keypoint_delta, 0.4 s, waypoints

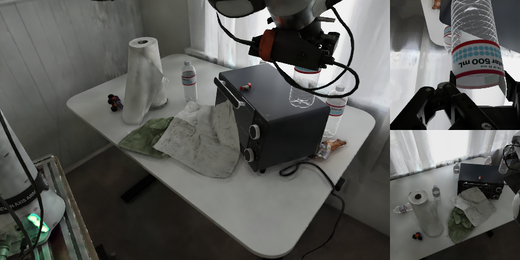R 267 256 611, 49 72 49, -72 2 69, 57. Camera 626, -4 61 79, 100 6 0

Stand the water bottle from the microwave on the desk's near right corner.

R428552336461497548513494487
